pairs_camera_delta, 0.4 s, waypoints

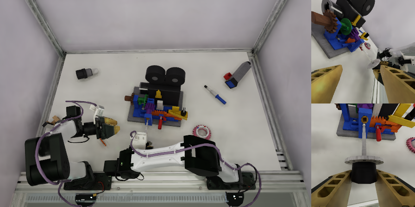R -52 192 912, 16 -23 96, 99 5 -15, 42. L -173 96 927, 95 -10 30, 32 21 -93, 80. Camera 966, -2 -49 -87

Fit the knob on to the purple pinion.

R: position x=-2 y=+2 z=-10 rotation rx=+0.6 ry=+1.2 rz=+0.5 grip=-42 | L: rotation rx=-0.1 ry=+0.0 rz=+0.0
